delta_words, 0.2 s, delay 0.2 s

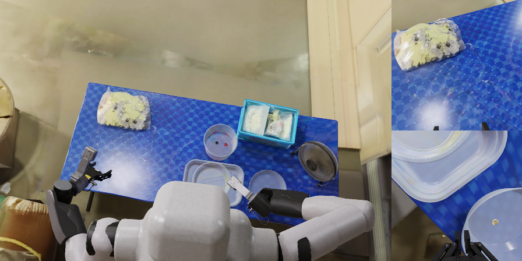R 260 1437 149, 12 98 13, 69 -17 70, 5. L -398 1373 282, 26 82 51, 88 1 -47, 70. Camera 1548, 0 95 31, 100 0 0

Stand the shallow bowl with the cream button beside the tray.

R right 7 down 47 near 5 tipaway 0 close 5
